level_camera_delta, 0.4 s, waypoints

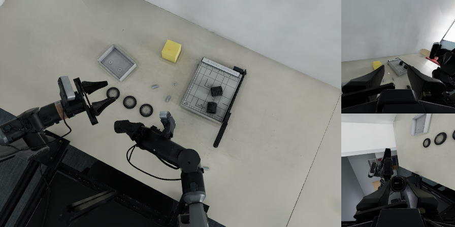R -129 811 115, -82 34 46, 23 93 -27, 37. L -195 818 227, 89 16 42, 45 -21 -87, 56. Camera 1101, 0 98 19, 100 0 0

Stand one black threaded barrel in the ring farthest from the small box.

R488481484498496511487 L486484446500519479501
